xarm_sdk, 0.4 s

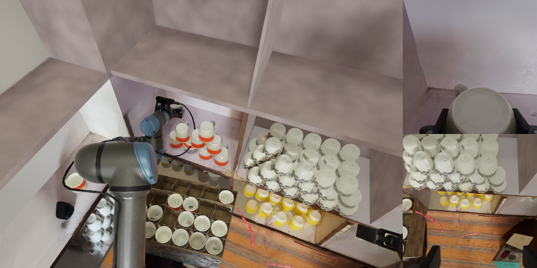R 368 -357 410, 48 2 -88, 1 -100 -2, 88. L 918 385 61, 88 -1 -47, 0 -100 1, 68. Camera 80 -20 1002, 59 19 -78, 30 -95 0
right.set_servo_cartesian([367.6, -357.3, 409.6, -178.6, -28.5, -0.4])
right.set_gripper_position(850)
left.set_servo_cartesian([917.9, 384.8, 60.6, 179.3, -61.9, 0.4])
left.set_gripper_position(656)

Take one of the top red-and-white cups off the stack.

left.set_servo_cartesian([918.0, 387.5, 48.8, 179.3, -61.9, 2.5])
left.set_gripper_position(429)
